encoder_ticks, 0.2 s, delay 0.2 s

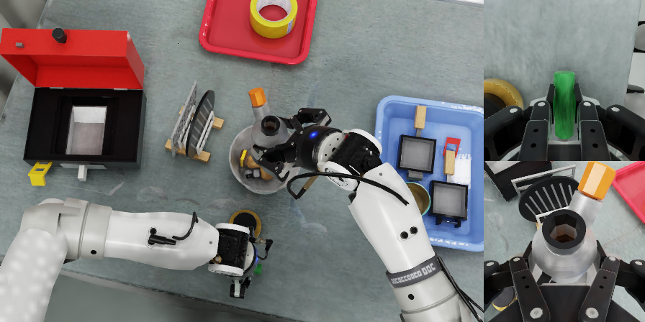R joints -43 -17 43 -81 41 -25 55, 480 -24 205, 32 64 -70, 90 -44 0, 65. L joints -49 9 -93 -87 -42 -4 -65, 261 -36 36, 0 -20 -98, -100 -7 1, 20. Camera 156 -42 1052, 30 6 -95, 21 -98 0
1554,1849,2538,1131,2519,1761,2669,65,1492,2150,985,1055,1567,2008,1307,20

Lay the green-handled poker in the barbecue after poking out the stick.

1554,1849,2538,1131,2519,1761,2669,24,1466,2289,1105,814,1583,2060,1326,0
